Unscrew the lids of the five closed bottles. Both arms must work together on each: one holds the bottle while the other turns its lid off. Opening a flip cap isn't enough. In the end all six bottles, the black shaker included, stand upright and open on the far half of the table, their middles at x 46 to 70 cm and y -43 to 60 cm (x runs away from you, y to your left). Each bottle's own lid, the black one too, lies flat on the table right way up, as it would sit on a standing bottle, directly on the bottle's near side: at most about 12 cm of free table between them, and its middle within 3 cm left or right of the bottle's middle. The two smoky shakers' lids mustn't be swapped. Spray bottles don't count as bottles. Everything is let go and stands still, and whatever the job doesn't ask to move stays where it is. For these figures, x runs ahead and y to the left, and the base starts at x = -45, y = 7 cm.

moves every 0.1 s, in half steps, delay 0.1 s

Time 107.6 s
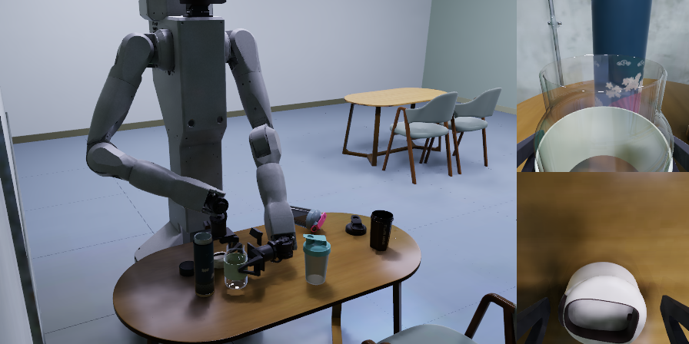C520 R463724640500600501589499546088e361636659 L477708601417497444444500583089e501635708 E500564

R493448487497506496500e475482482 L580498572508494493500e590530629
R491460484496506498500 L560492557507496495500e566518598
R487462482496512495500 L550490560510492494500e564514613
R484456478496518491500 L540494566514488491500
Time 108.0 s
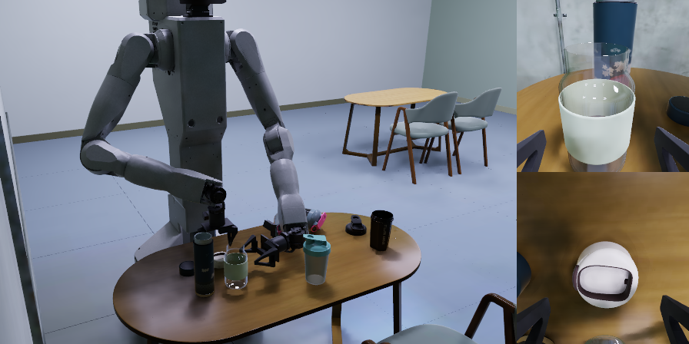C520 R462714639503600500590498543088e357633656 L490707612419503441441498581089e515641730 E500564

R485464481497516494500 L531498562514490491500
R475472482497520494500 L527506573517488489500
R474468481497526489500 L532506576523482487500
R478470490498520487500 L524502570519486490500
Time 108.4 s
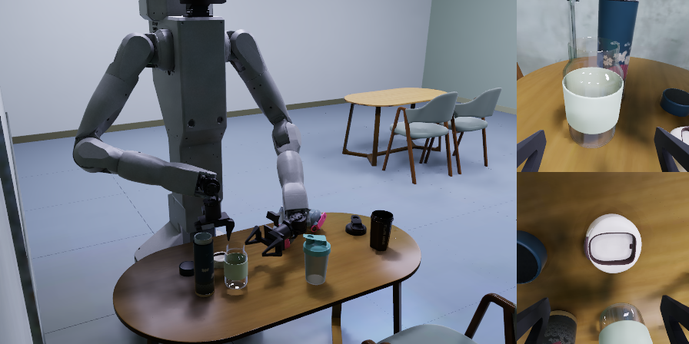C520 R461705634509599495595493529088e351631656 L495704622426514434433494574089e525641750 E500564

R474470481497520489500 L526504570519486490500
R476466478498524487500 L530504571521482486500
R478472482499522488500 L520494560515488490500
R477470483499522488500 L524498565517488489500
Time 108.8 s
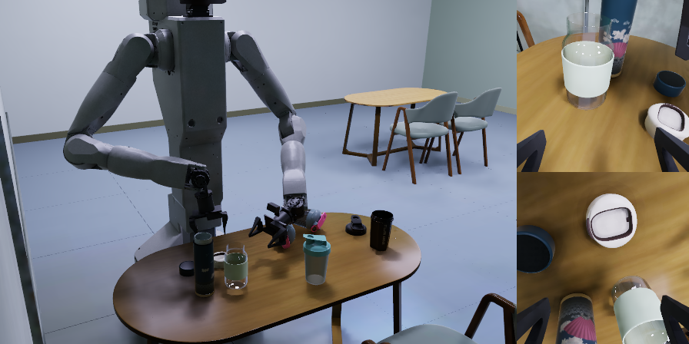C520 R457697629518598491598484514088e343629658 L499704634435529430425489565089e532638769 E500564

R477464483500524487500 L532504571523482487500
R480470487500520487500 L519498567518486492500e515476574
R476470481500520487500 L523502567519486490500e512474572
R476466481501524485500 L527504569522482489500
